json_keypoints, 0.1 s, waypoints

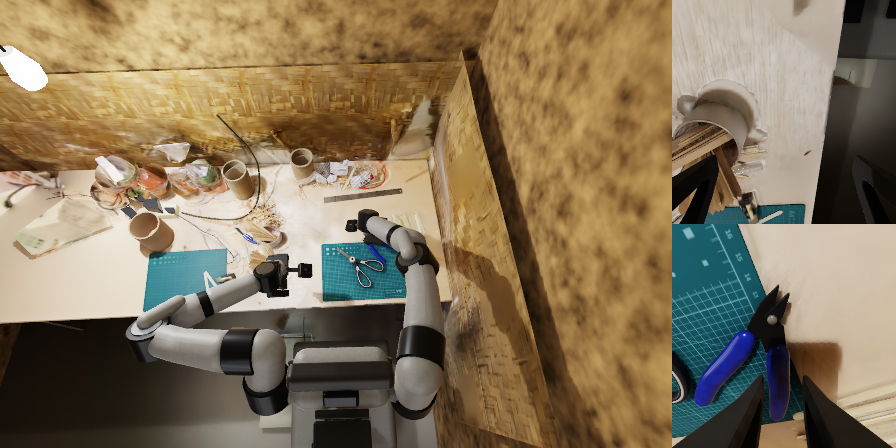R 480 -148 32, -5 -17 -98, 96 -27 0, 25. L 302 192 134, -2 1 -100, -100 -5 2, 90. Camera -12 -2 1251, 42 1 -91, -2 -100 -2
{"right": {"points": [486.5, -126.8, 149.8, 458.4, -141.6, 31.9, 501.8, -153.9, 31.7]}, "left": {"points": [304.2, 190.6, 254.4, 247.4, 189.2, 135.3, 356.9, 194.2, 133.5]}}

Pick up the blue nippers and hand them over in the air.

{"right": {"points": [483.9, -121.9, 134.0, 455.8, -135.7, 15.8, 500.6, -147.8, 15.7]}, "left": {"points": [302.2, 190.6, 254.4, 245.5, 189.2, 135.3, 354.8, 194.3, 133.5]}}
